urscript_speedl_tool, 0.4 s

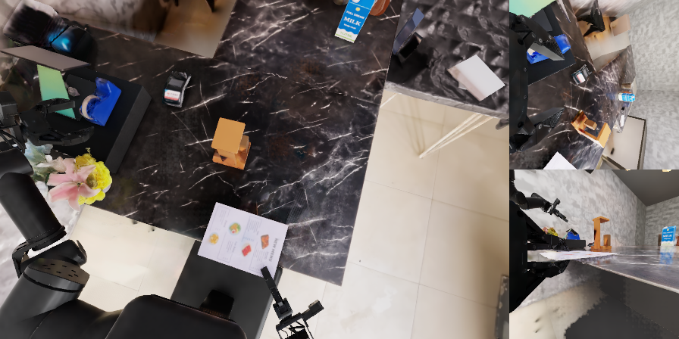R 38 1023 -139, -45 14 88, 5 99 -13, 18. L -502 742 345, 62 57 53, 64 1 -77, 103. Camera 1038, 0 97 23, 100 0 0

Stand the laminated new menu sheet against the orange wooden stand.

speedl(in_tool([-0.002, 0.001, -0.002, 0.01, 0.01, 0.00]), a=5) # right
rq_move(244) # right
speedl(in_tool([0.000, 0.000, 0.000, 0.00, 0.00, 0.00]), a=5) # left
rq_move(0) # left
